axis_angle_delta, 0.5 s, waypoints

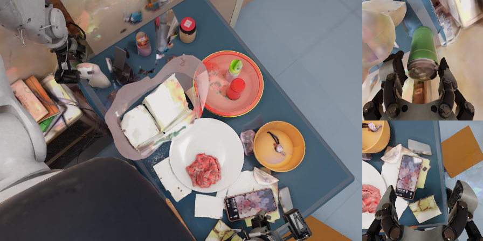R 344 -246 157, 56 -10 -82, -17 -98 0, 102. L 183 561 102, 4 6 -100, -80 60 0, 61. Camera 210 3 1032, 13 17 -98, 80 -61 0

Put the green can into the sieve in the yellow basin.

right gripper: 10.2
left position: -0.1 0.0 0.1; rotation: 0.74 -0.18 0.64 0.1; gripper: 1.7
